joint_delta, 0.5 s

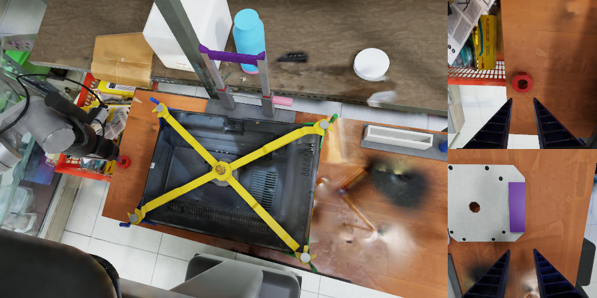R joints -16 -89 43 -71 -99 53 -13, 223 -602 101, -2 -12 -99, -100 5 1, 37. L joints -21 65 -34 -102 61 77 54, 286 342 66, 0 0 -100, 3 -100 0, 34. Camera 179 -173 854, 22 23 -95, 18 -96 -20

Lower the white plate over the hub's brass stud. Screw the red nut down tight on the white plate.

R478539497600501511444501 L500500500500500500500501
